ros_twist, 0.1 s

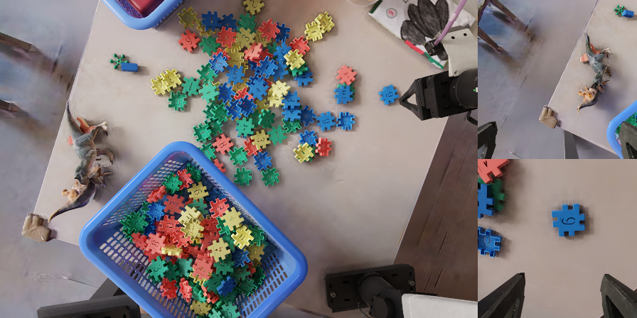R 392 -400 98, 6 2 -100, 13 -99 -1, 54. L 271 352 314, 48 1 -88, -1 -100 -1, 90. Camera 350 -29 550, -7 -5 -100, -12 -99 6

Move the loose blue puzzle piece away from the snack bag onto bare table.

right_twist: {linear: {x: 0.106, y: -0.037, z: -0.106}, angular: {x: -0.01, y: 0.04, z: 0.06}}
right_gripper: {position: 0.054}
left_twist: {linear: {x: 0.000, y: 0.000, z: 0.000}, angular: {x: 0.00, y: 0.00, z: 0.00}}
left_gripper: {position: 0.090}
